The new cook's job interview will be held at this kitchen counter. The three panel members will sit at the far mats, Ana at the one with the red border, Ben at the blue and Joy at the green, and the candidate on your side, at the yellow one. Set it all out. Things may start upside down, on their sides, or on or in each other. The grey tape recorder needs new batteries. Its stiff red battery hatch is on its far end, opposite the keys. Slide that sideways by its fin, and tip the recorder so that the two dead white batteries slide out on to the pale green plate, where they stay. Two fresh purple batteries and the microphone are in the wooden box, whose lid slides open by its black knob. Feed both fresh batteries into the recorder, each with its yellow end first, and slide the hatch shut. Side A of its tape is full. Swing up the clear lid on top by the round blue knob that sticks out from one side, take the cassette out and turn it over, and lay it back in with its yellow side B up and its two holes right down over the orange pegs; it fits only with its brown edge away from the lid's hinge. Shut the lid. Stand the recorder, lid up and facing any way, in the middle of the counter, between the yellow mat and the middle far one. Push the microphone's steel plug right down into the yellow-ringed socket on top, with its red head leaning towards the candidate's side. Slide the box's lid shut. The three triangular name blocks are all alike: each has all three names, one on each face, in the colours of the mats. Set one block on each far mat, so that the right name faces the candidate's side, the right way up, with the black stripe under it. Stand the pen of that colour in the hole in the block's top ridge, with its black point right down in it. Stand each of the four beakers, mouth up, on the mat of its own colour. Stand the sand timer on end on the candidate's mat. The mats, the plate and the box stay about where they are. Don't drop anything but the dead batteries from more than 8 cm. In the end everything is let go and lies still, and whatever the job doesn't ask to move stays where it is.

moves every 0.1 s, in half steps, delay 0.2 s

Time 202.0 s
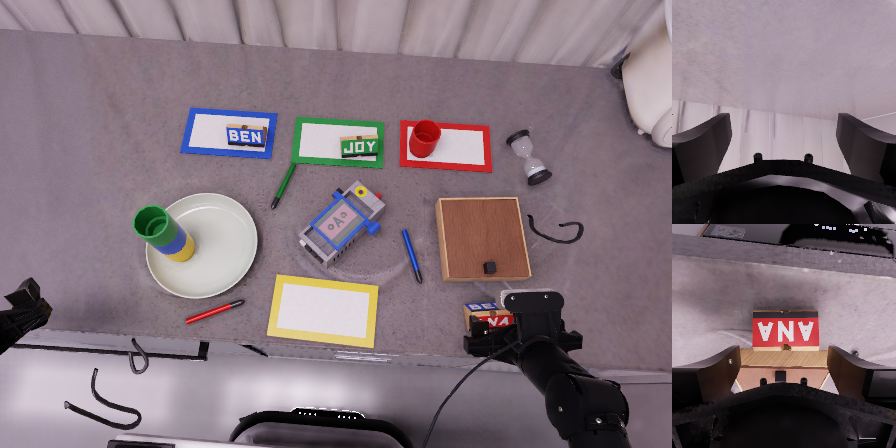C570 R568677276498586551400500496084 L387646279468564569410500457085

R496524522
R499524517500500500500
R498526513497500501500
R498516508
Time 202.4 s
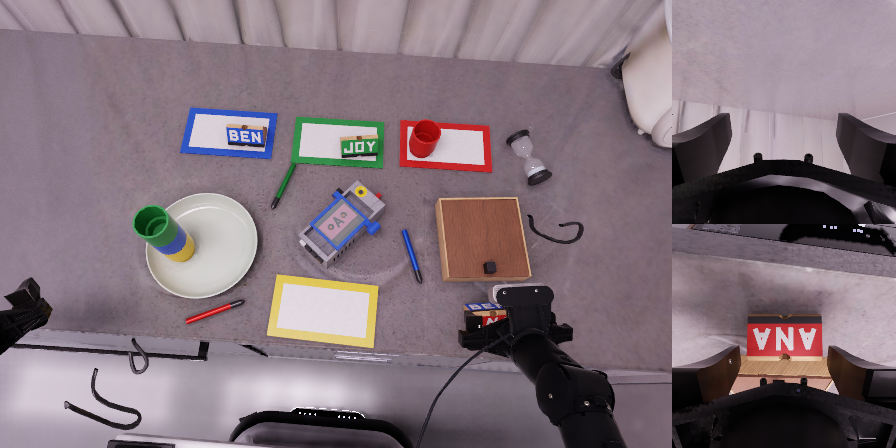C570 R567682279497586551400500494084 L387646279468564569410500457085

R499506506
R500498504
R500496504
R500496504
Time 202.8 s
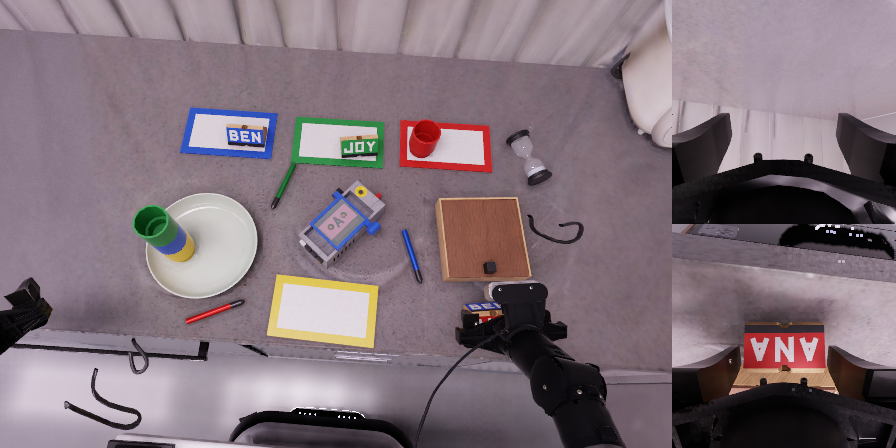C570 R567685279497587549400500495084 L387646279468564569410500457085

R500496504
R500496504502500501460
R499498502500500500460
R499498502500500500460
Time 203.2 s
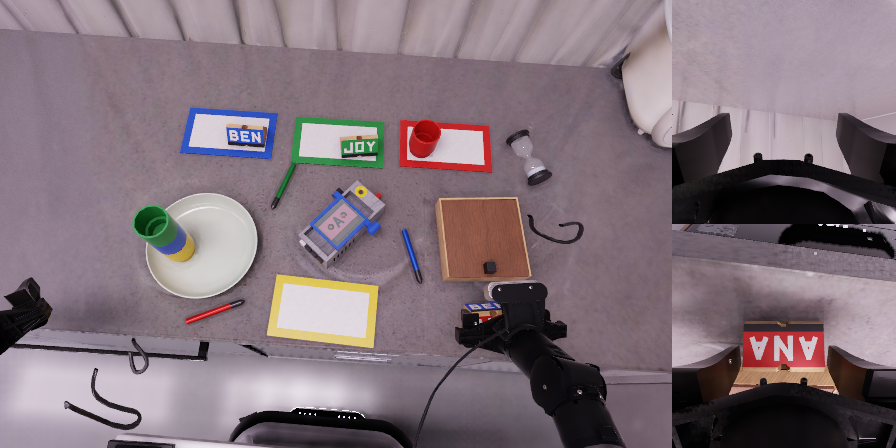C570 R567685280497587550400500494078 L387646279468564569410500457085

R499498502500500500460
R502498501500500500460
R500484496497500501490
R500472491496500500490
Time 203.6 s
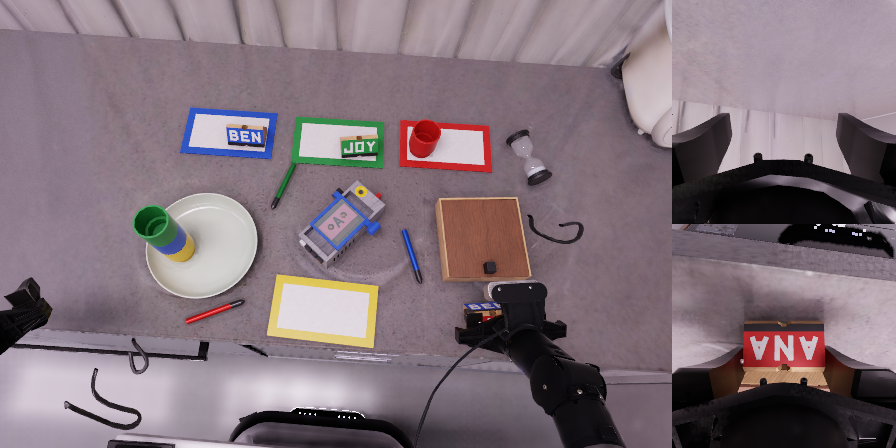C570 R567685280497587550400500494072 L387646279468564569410500457085

R499460497498500499490
R502452505504500500490
R502462505507500499490
R501474503
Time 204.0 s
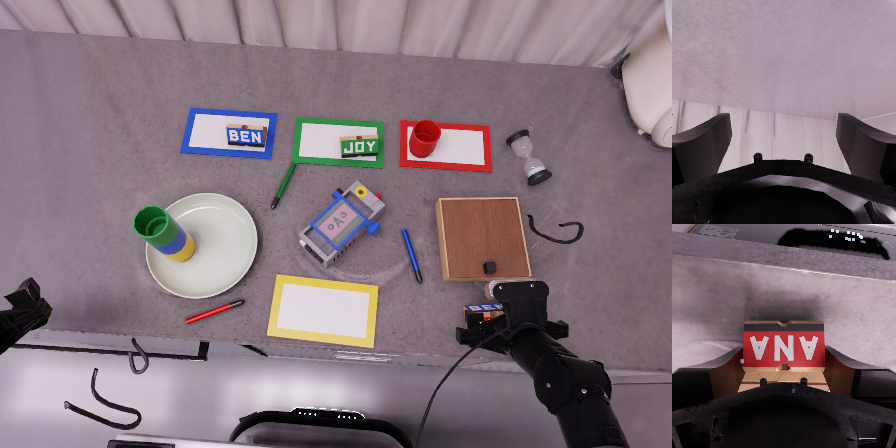C570 R567682279496588548400499494072 L387646279468564569410500457085

R502484501
R502486501
R502486501
R502486501
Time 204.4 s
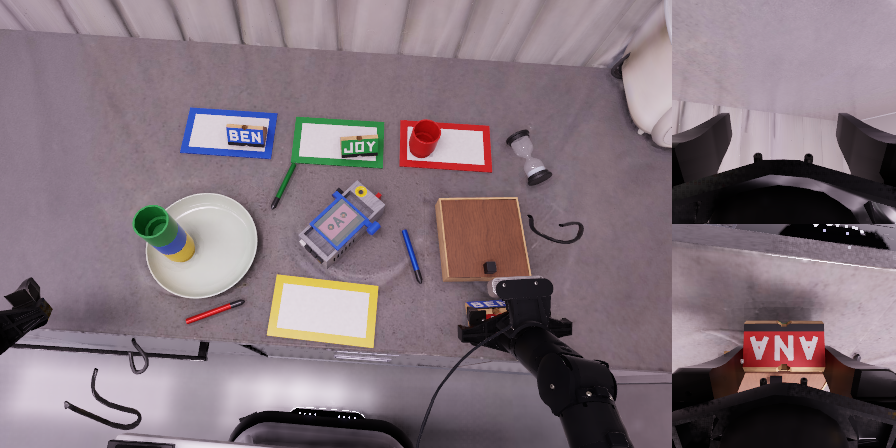C570 R567680280496587549400499494072 L387646279468564569410500457085

R502488501
R502492501
hold
hold
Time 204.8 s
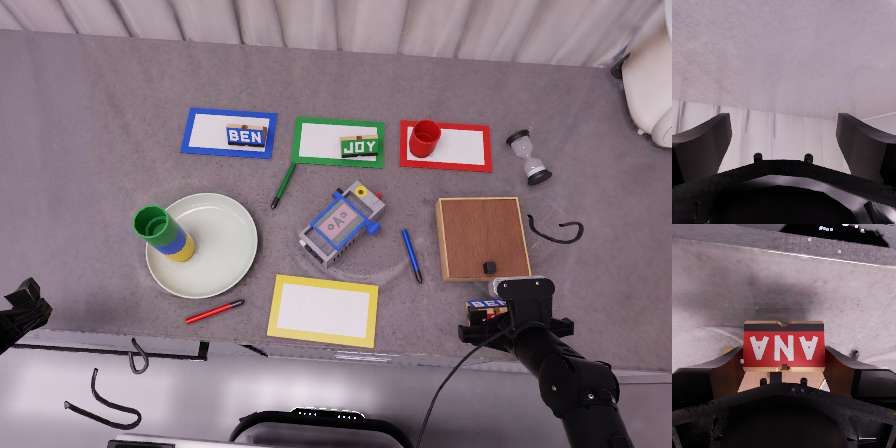C570 R566678280496587550400499494072 L387646279468564569410500457085

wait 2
R502484501497502501490
R502470501495504502490
R504434524504506502490
R509406546512508499490
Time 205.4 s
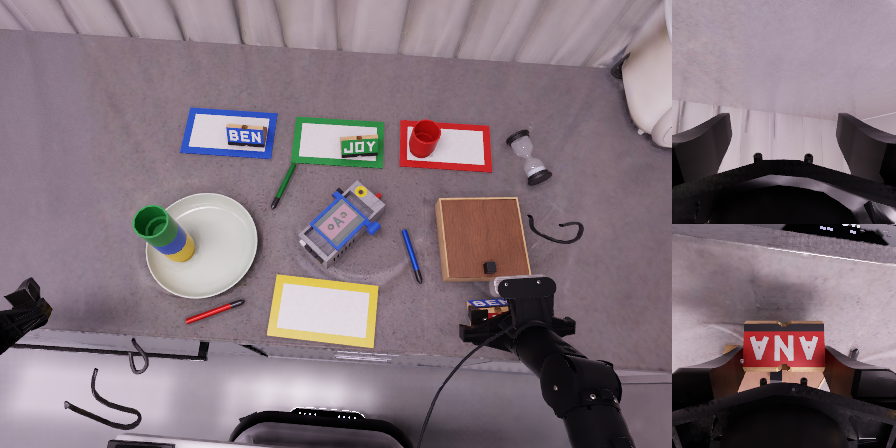C570 R567677280496587549400499494072 L387646279468564569410500457085

R510404582516510499490
R507416607518508500490
R503452610511506501490
R501474600506504501490
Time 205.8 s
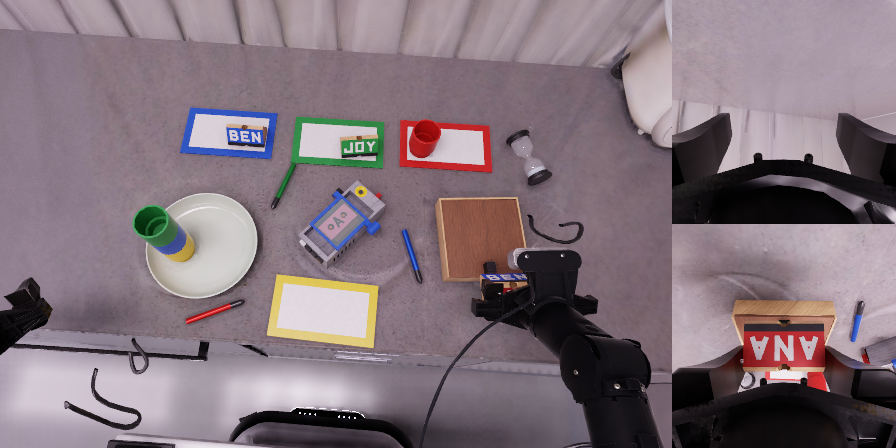C570 R569661289499583556400500499072 L387646279468564569410500457085

R498484592506504501490
R497490563
R496490564507502499490
R497488576510500498490
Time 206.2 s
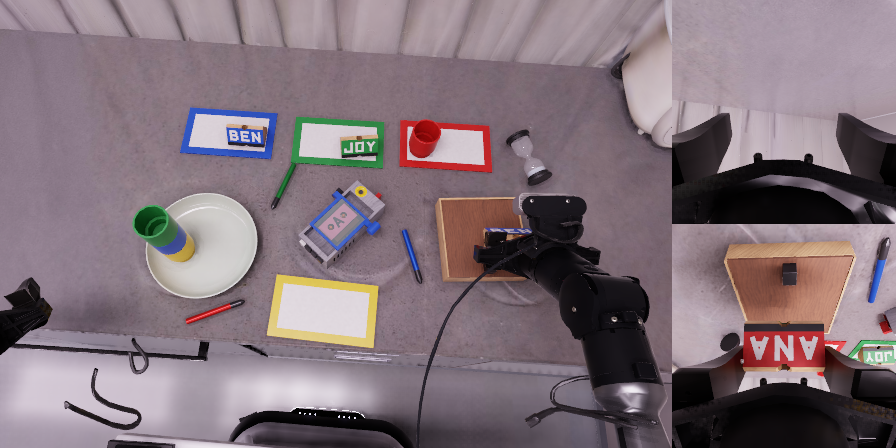C570 R570657305501582558400499502072 L387646279468564569410500457085

R498484592512502499490
R496484569512500499490
R496482569512500499490
R496480578513502500490
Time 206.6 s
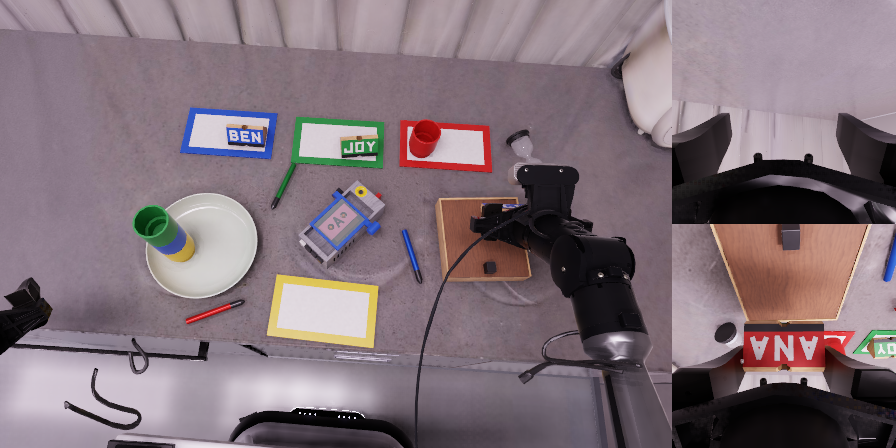C570 R570658316502581558400499504072 L387646279468564569410500457085

R497478591516502499490
R496480564513502500490
R493480565514500498490
R494476574516500499490
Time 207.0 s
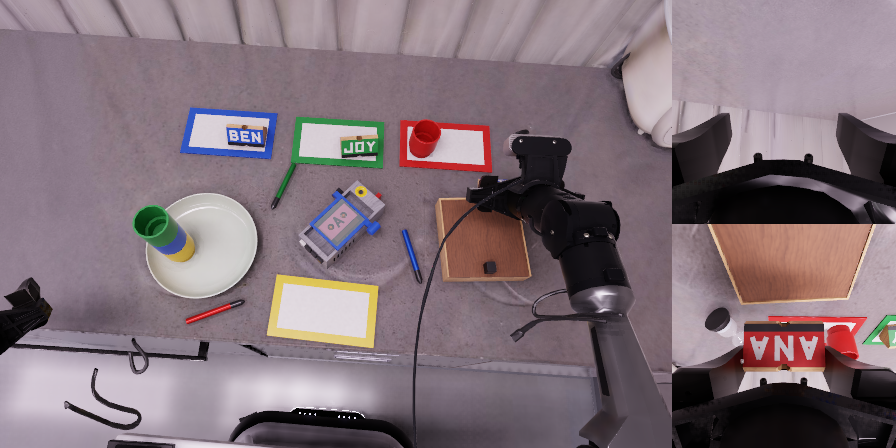C570 R571660328503581559400499506072 L387646279468564569410500457085

R493476590519502498490
R491480593519502498490
R489482592519502498490
R489480588521500499490
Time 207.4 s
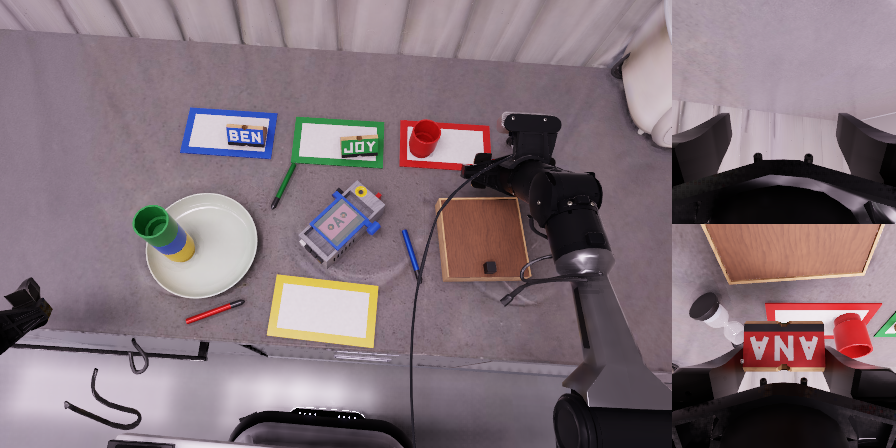C570 R571663340504580560400499507072 L387646279468564569410500457085

R485484584521500499490
R480486579521498499490
R477482562518498500490
R475476543516496499490
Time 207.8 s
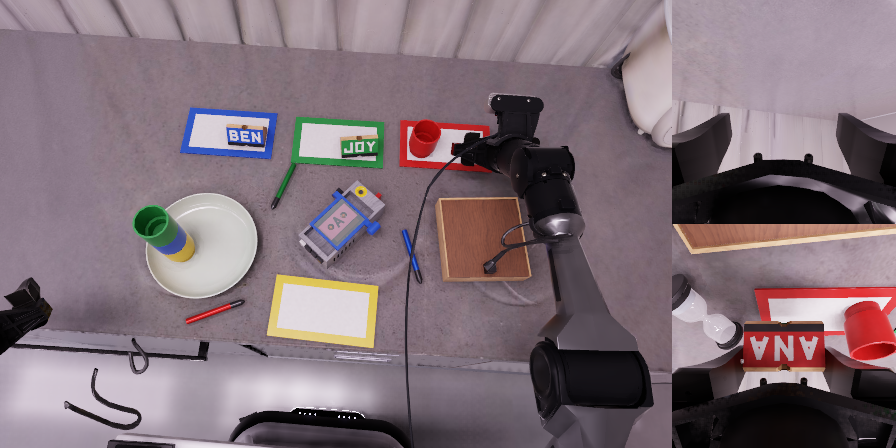C570 R570671353505579562400499509072 L387646279468564569410500457085

R482456525516496499490
R486440516519498498490
R489430510521498499490
R490426511521498499490
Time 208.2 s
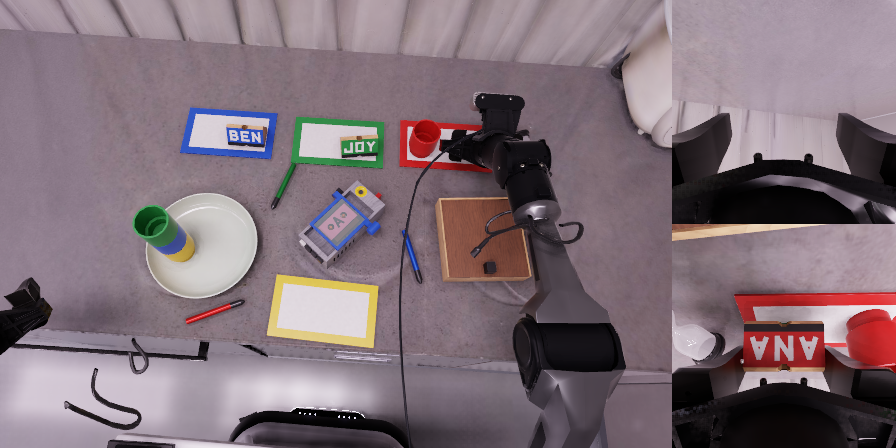C570 R568678359504580560400499508072 L387646279468564569410500457085

R491428509519498498490
R492430507519498498490
R493434506516498499490
R496448505513498500490
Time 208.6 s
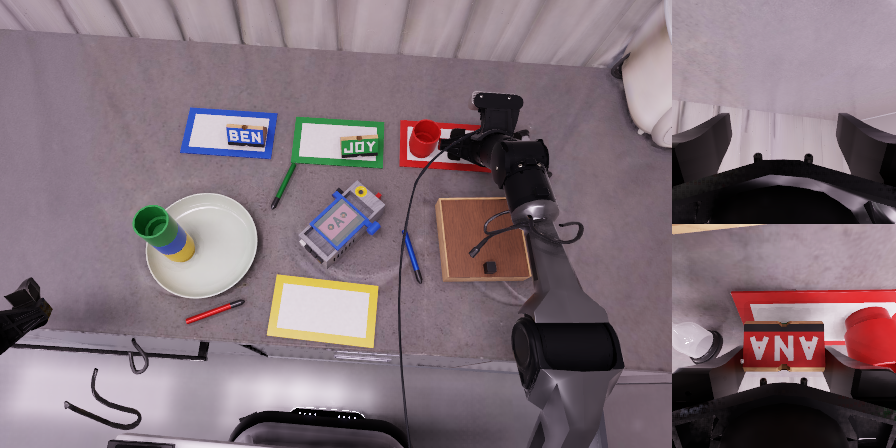C570 R568677359505578562400499509072 L387646279468564569410500457085

R496484503506498501490
R498516504
R499540502496500500490
R497552501494500499490
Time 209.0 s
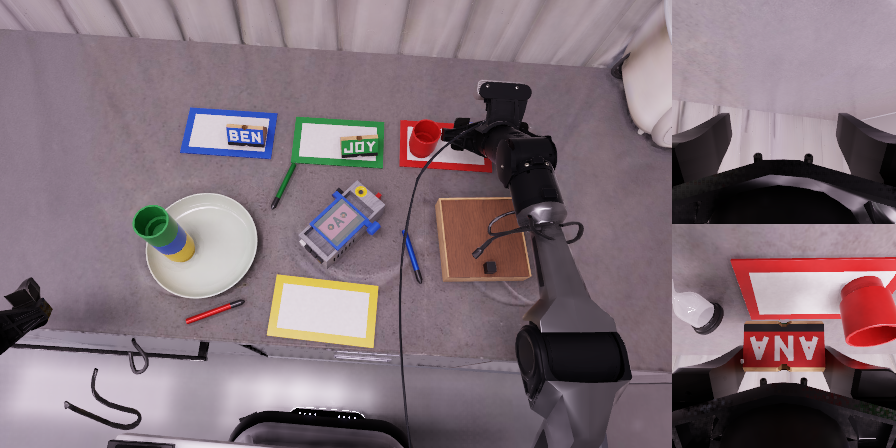C570 R567669361505573568400499508072 L387646279468564569410500457085

R500558500491500500490
R500560500491500500490
R501558498489500499490
R501548498491500500490
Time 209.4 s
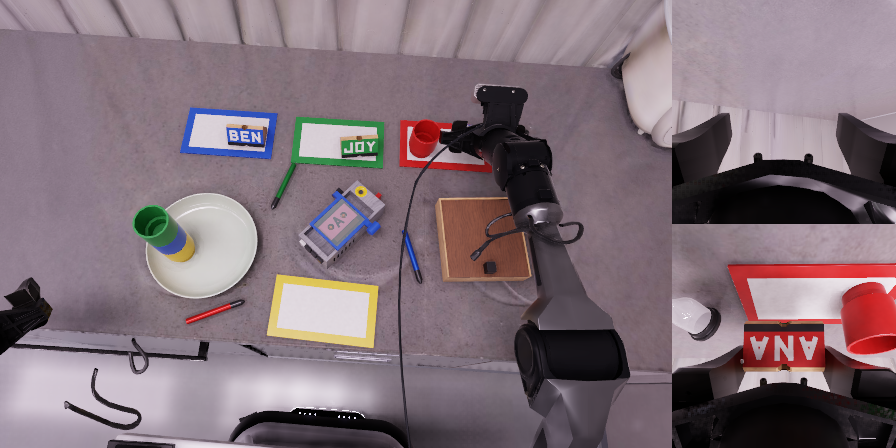C570 R567673361505574568400499508072 L387646279468564569410500457085

R501542498493500501490
R501542498494500499490
R501542498
R501542498494500499490
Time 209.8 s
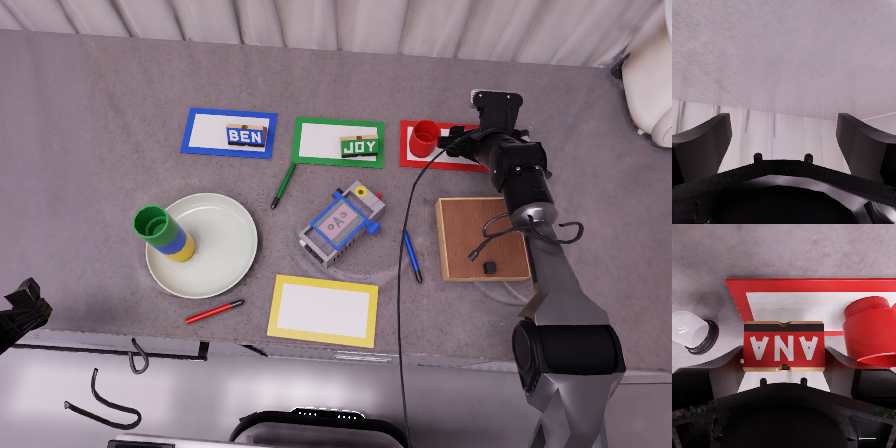C570 R567676361505575566400499508072 L387646279468564569410500457085

R502542496493500501490
R502540496493500501490
R500536496493500501490
R500534496495500502490
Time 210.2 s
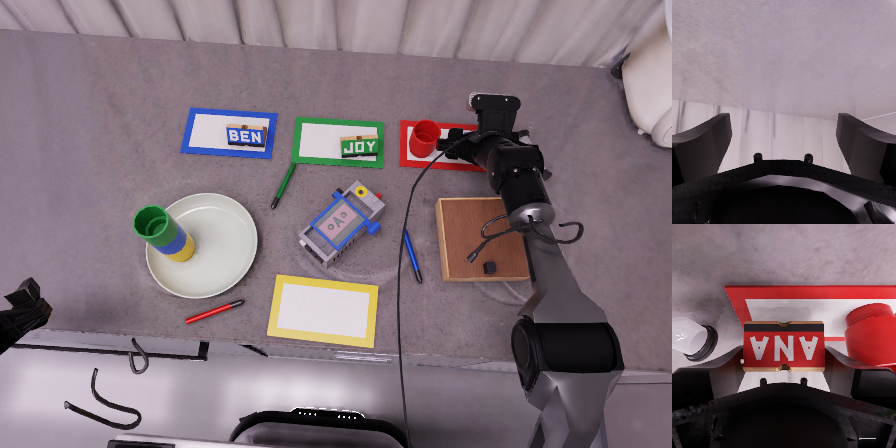C570 R567678361505575566400500508072 L387646279468564569410500457085

R500530496
R500528496
R497526496
R497524496
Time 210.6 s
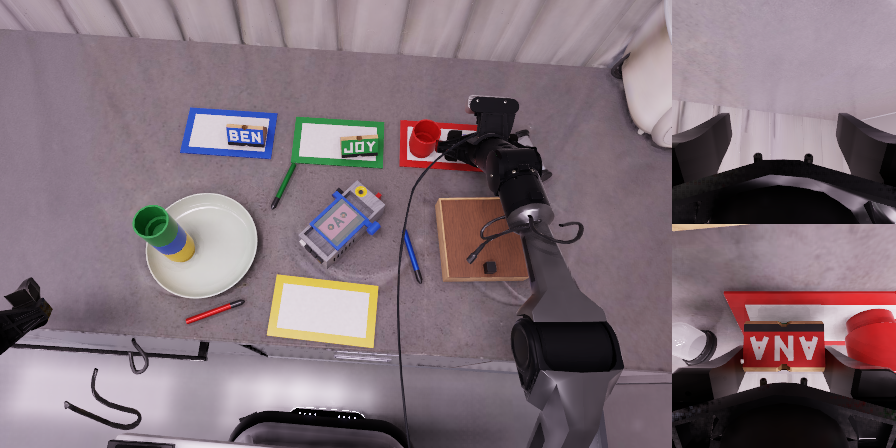C570 R567680361505575566400500507072 L387646279468564569410500457085

R499522497
R499516497
R499510497
hold
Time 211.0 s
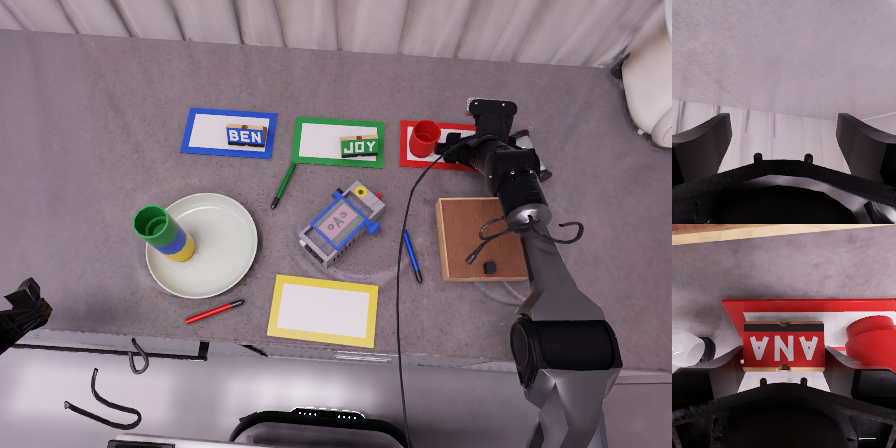C570 R567682361504576565400499508072 L387646279468564569410500457085

hold
hold
R501500498498500499514
R500500500498500499514
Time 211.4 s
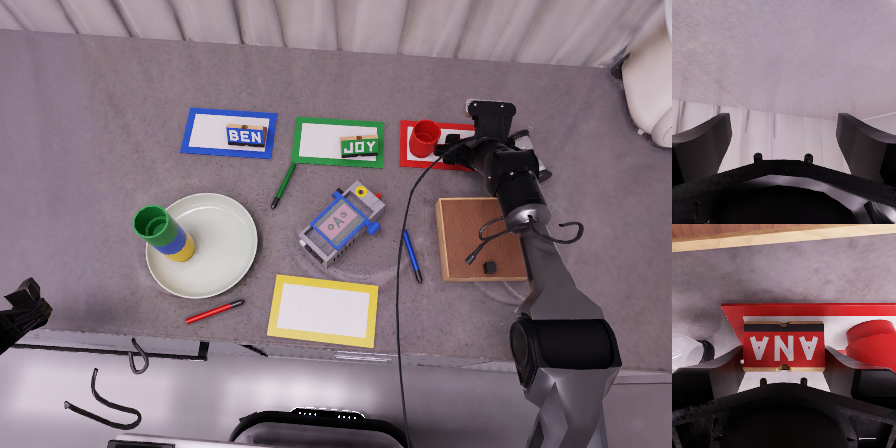C570 R567683360504576564400499507072 L387646279468564569410500457085

R500500500498500499512
hold
hold
hold
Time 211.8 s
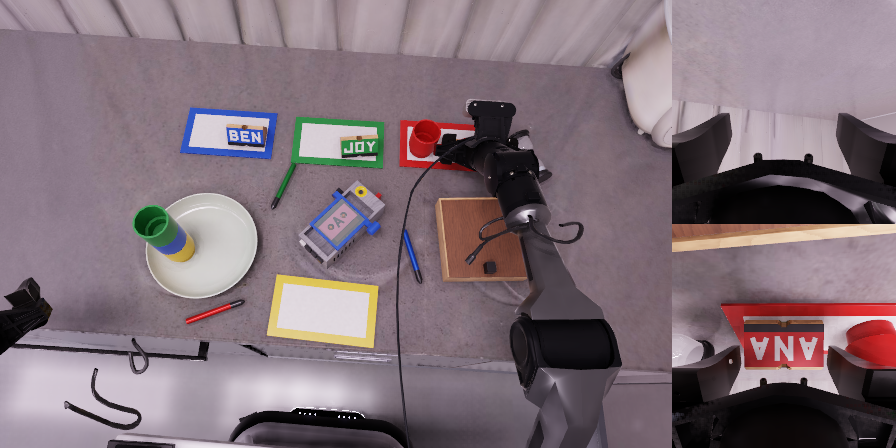C570 R567683360504576564400499507084 L387646279468564569410500457085

hold
hold
hold
hold
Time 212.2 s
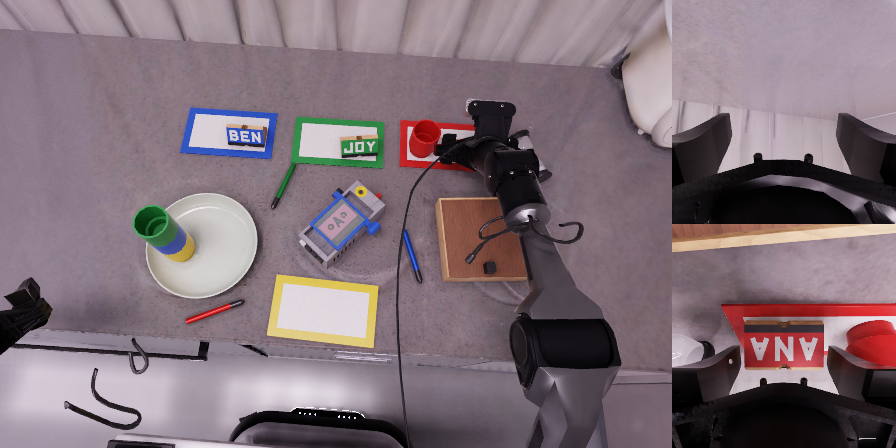C570 R567683360504577564400499507084 L387646279468564569410500457085

R501492494
R501486489
R500478480
R500470471498500499500
R499458464500502500500
R498450462
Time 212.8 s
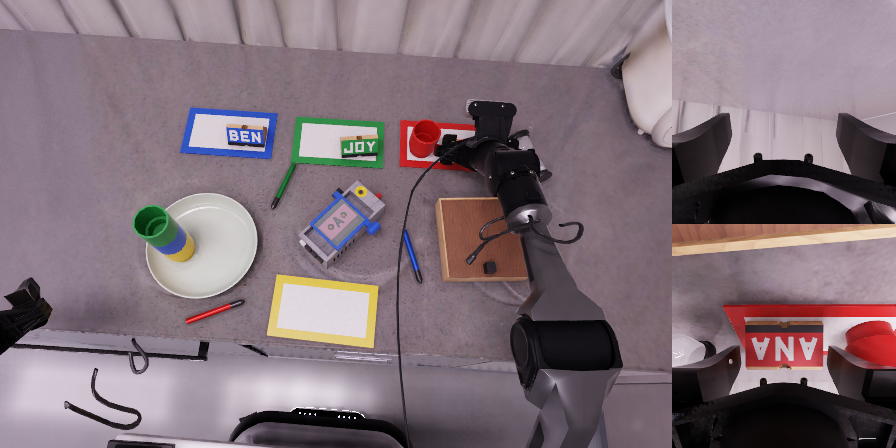C570 R567682359504577563400499508084 L387646279468564569410500457085

R505452447502506501500
R508458435503508504500
R518466424503510504500
R523468423504508502500
